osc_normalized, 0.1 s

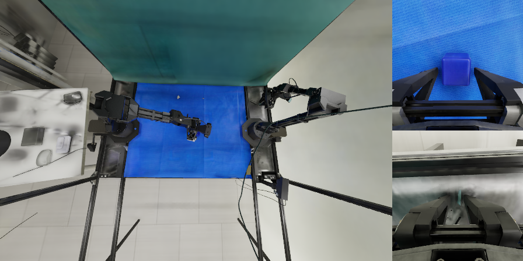R 234 -543 11, 1 -1 -100, -100 3 -1, 18. L -16 -30 25, -6 -25 -97, -97 23 0, 56. Camera -163 2 786, 21 -4 -98, 2 -100 5

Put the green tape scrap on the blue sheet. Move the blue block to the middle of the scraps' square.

[0.007, 0.000, 0.000, 0.000, -0.005, 0.004, 0.40, 0.001, 0.004, -0.005, 0.005, -0.001, 0.002, -0.99]
